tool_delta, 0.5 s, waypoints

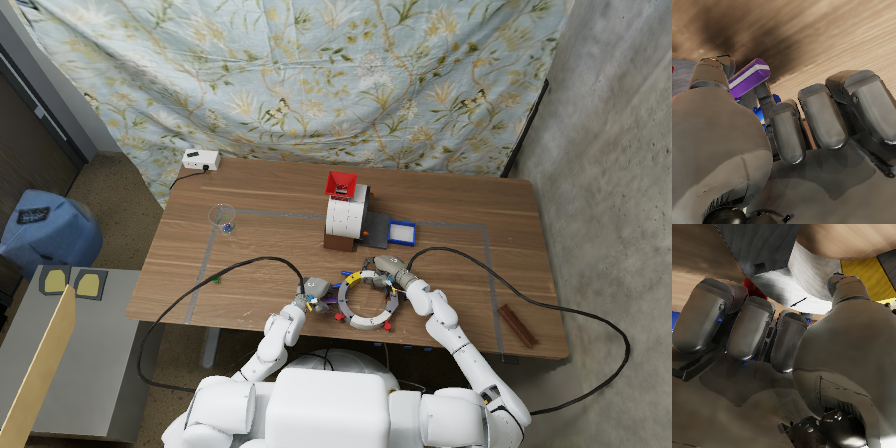R 117 1293 613, -50 86 1, 1 1 -100, 21, tips -34 -157 232, -32 -188 233, -9 -152 134, 12 -153 130, 32 -157 124. L -8 1307 521, 20 98 3, 1 -3 100, 24, tips -53 151 226, -52 185 228, -23 155 127, -2 156 126, 18 164 119. Camera 1329, 1 84 54, 100 -1 0

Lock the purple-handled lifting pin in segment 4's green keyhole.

R501500500500500500479t500501500i500500500m500500500 L502502499500500500476t503505498i501497499m500500500
